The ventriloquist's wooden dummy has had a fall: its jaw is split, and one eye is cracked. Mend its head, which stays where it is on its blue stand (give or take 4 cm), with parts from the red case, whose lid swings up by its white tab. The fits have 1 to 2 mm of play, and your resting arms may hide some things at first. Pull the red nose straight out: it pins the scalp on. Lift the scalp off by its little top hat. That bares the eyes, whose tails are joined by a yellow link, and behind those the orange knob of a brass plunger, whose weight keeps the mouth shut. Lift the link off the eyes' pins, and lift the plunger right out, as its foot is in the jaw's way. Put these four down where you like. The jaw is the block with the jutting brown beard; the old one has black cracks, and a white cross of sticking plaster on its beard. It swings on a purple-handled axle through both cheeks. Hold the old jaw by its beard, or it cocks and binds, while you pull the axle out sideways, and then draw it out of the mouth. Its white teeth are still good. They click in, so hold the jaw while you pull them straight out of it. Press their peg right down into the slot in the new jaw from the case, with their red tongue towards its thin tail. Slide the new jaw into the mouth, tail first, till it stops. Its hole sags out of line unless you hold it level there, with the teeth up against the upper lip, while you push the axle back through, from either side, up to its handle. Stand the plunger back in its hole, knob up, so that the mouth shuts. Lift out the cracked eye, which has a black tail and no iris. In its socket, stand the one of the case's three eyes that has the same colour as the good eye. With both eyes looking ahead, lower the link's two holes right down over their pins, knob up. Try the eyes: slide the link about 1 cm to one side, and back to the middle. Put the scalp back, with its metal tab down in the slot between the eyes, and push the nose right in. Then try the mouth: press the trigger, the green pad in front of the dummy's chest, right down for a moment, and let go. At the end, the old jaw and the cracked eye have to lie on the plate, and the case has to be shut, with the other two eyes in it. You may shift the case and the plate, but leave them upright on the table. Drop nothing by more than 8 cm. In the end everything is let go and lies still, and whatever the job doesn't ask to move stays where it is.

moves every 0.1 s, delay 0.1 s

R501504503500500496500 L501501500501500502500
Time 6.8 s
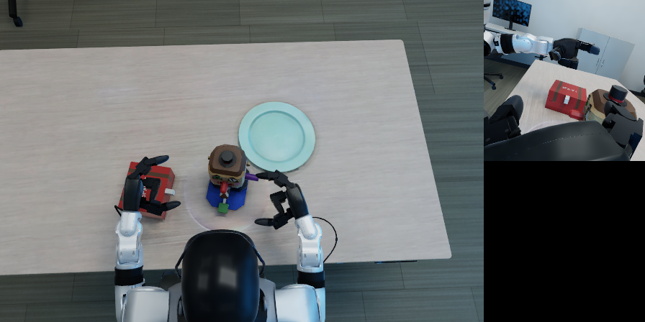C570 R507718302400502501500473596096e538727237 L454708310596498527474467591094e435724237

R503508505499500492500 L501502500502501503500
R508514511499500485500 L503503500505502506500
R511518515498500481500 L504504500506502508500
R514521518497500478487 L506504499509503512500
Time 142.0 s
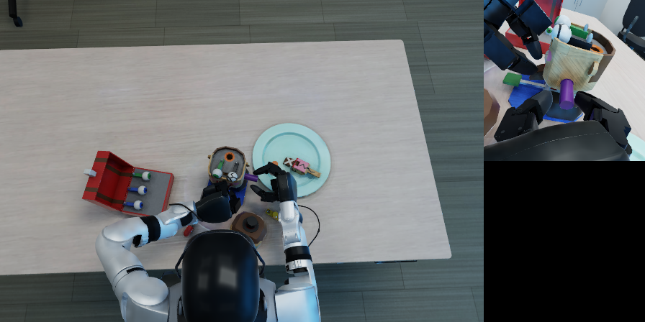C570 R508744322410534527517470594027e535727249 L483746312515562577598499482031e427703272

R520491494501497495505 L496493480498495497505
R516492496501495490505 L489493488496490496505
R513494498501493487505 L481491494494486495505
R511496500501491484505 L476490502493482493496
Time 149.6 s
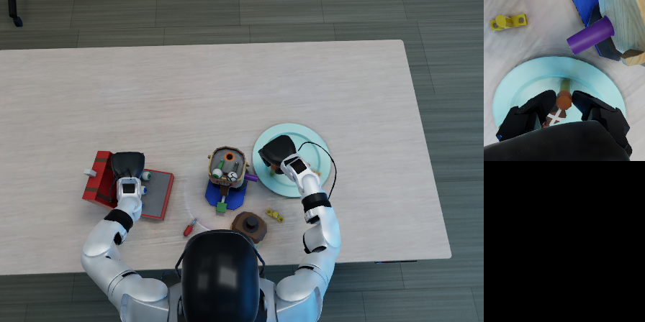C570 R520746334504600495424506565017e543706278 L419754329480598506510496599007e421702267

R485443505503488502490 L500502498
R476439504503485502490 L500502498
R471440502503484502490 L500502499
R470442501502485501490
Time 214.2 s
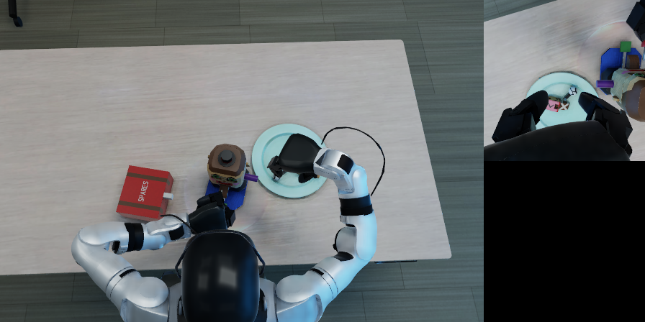C570 R525706314500600491402502520036e557693273 L481736303512570570599500483015e420693271

R500500500500500500505 L504495510
R500500500500500500505 L505495510501499499490
R500500500500500500505 L504495508
R500500500500500500505 L503495505
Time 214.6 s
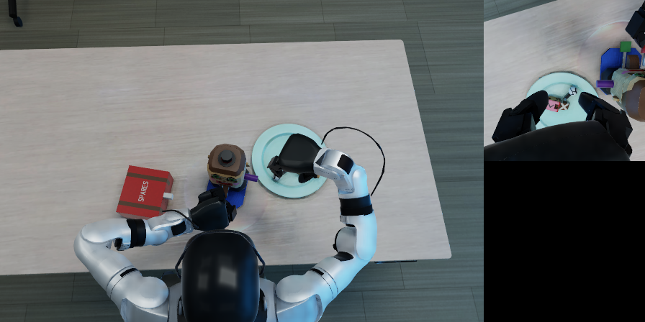C570 R525706314500600491402502520036e557693273 L482736305511570570599500485015e421693272

R500500500500500500505 L502495503
R500500500500500500505 L503495502
R500500500500500500505 L503495502
R500500500500500500505 L503495502
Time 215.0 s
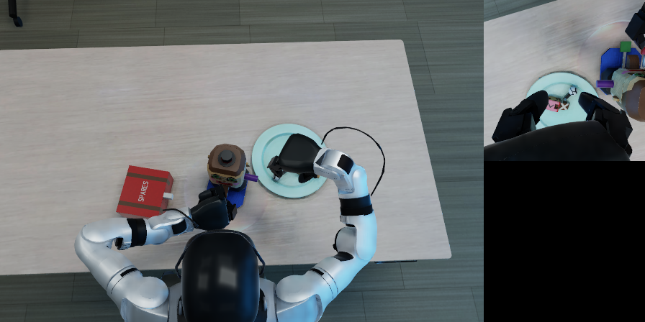C570 R525706314500600491402502520036e557693273 L482736306510570570599500485015e421693272

R500500500500500500505 L502496501
R500500500500500500505 L502497500
R500500500500500500505 L502498500
R500500500500500500505
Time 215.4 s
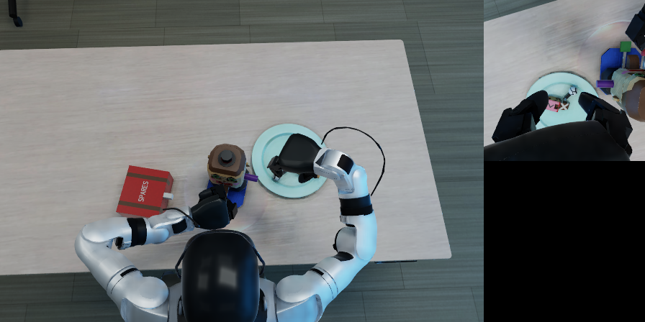C570 R525706314500600491402502520036e557693273 L482735306511570571599500485015e421693272

R500500500500500500505
R500500500500500500505
R500500500500500500505
R500500500500500500505 L499499500
R500500500500500500505 L498498500
R500500500500500500505 L499498503
R500500500500500500505 L500499505
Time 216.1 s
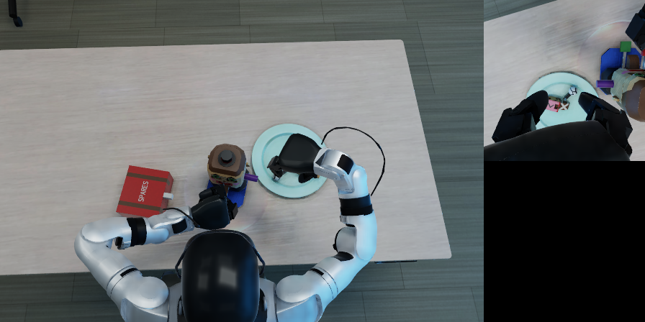C570 R525706314500600491402502520036e557693273 L482734306512569571599500484015e421693272

R500500500500500500505 L500500506
R500500500500500500505 L499501506
R500500500500500500505 L500501506
R500500500500500500505 L500501506
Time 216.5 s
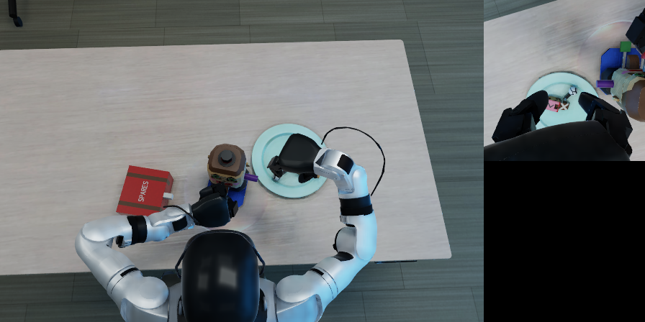C570 R525706314500600491402502520036e557693273 L483734308512569571599499484015e422692273

R500500500500500500505 L500501507
R500500500500500500505 L500501509
R500500500500500500505 L500500509
R500500500500500500505 L500499509
